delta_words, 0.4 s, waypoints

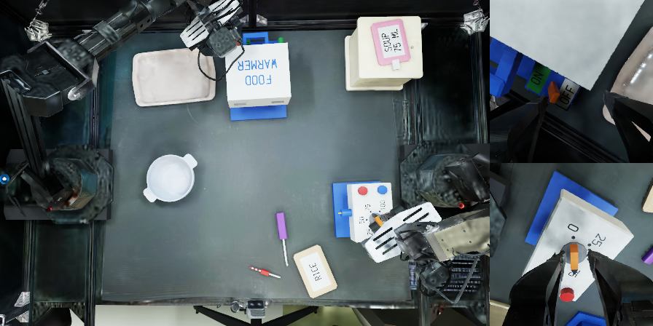R 281 733 -82, -1 100 0, -84 0 -54, 22. L -70 805 361, 31 94 -17, -82 17 -55, 58. Camera 871, -2 100 7, 100 2 0

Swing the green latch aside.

R right 0 tipaway 0 open 3 L left 8 up 62 away 6 ccw 5 tipright 1 close 35
